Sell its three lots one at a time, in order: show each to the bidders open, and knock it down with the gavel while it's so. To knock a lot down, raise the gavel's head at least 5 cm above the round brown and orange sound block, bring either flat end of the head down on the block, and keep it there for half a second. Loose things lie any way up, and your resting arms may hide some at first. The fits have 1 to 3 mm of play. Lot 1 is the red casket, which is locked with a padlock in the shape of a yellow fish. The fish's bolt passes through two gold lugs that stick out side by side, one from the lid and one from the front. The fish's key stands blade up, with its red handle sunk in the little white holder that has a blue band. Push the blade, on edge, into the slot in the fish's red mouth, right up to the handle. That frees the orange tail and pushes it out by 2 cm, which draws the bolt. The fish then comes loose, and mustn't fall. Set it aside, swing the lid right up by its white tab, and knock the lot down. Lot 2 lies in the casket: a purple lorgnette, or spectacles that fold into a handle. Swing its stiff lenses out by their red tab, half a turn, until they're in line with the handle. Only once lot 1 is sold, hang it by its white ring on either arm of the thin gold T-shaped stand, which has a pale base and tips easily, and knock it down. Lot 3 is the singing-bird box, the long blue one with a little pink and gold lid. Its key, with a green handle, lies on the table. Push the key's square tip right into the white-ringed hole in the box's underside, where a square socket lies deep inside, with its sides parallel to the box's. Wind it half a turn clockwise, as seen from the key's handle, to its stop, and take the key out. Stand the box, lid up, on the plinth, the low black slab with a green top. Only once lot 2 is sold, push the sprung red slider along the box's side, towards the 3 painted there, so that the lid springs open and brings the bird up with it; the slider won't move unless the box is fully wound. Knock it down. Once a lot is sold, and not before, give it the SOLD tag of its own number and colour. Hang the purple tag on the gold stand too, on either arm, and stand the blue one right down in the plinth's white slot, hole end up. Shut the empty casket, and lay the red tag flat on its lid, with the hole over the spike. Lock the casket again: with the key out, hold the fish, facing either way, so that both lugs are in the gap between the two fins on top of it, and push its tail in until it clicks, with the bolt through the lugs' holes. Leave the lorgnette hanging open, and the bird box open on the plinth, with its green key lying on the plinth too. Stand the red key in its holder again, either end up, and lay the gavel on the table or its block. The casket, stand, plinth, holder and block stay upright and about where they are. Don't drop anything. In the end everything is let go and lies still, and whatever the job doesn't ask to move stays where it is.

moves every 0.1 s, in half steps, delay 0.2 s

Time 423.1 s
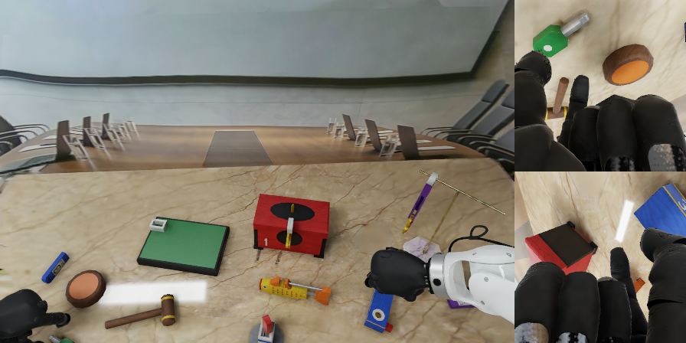C545 R573685343508599515589500455025e629599256 L393690315524596489542500591032e385597232

hold
hold
L508522498500500502507
L512538497500498502507
L509534496
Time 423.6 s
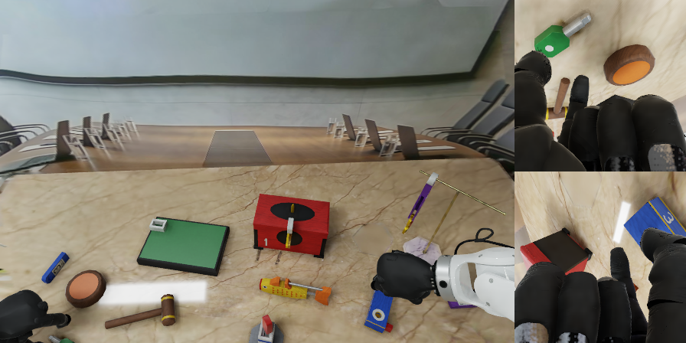C545 R573685343507599515589500455025e629599256 L394692315523597489542500591036e386599232

L506526499
L504524499
L508524498
L504520499
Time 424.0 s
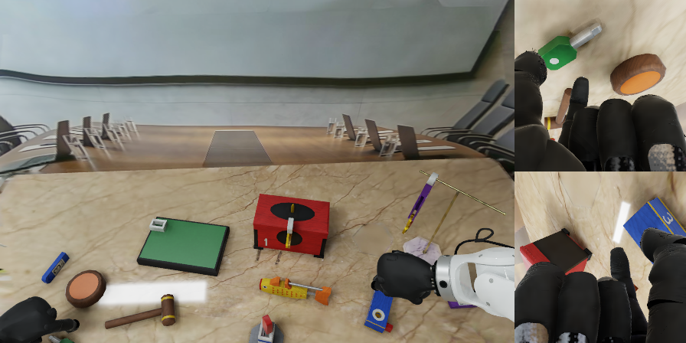C545 R573686343507599515589500455025e629599256 L395697314523597489542501591038e387602232

L504516499
L502514500
L502514500
L502514500
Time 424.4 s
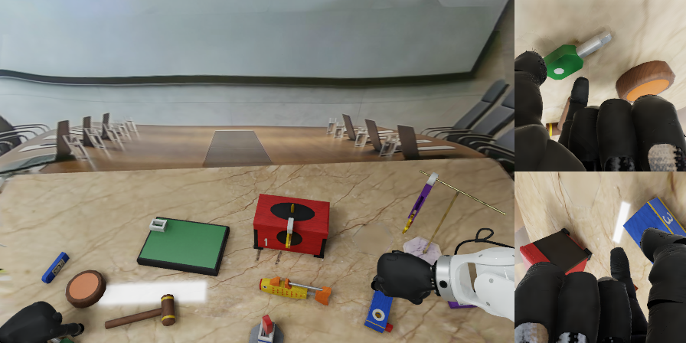C545 R573686343507599515589500455025e629599256 L396701314523597489541501591038e389606232

L504514499
L502508500
hold
hold
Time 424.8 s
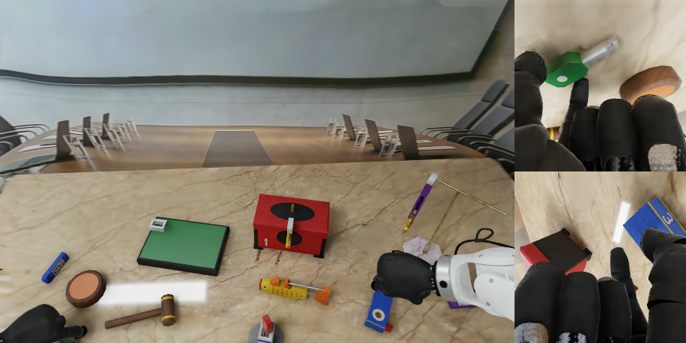C545 R573686343507599515589500455025e629599256 L397703314523597489541501591038e389607233

hold
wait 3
L500500500502500500460
L500500500502500500460
L500502498500500500482
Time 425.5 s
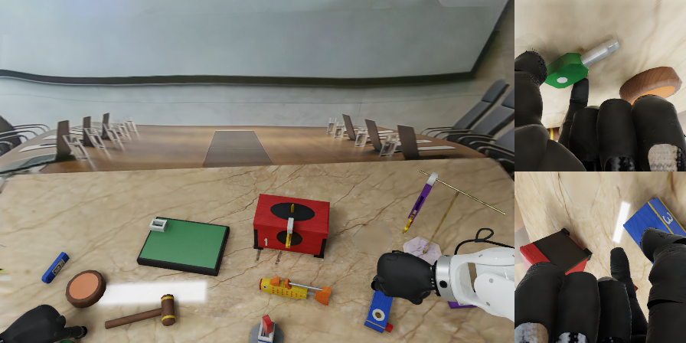C545 R573686343507599515589500455025e629599256 L397703314523597490541500591022e390608233

L500502500500500500482
L500502500500500500482
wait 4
L500476498
L500452498
L498436500
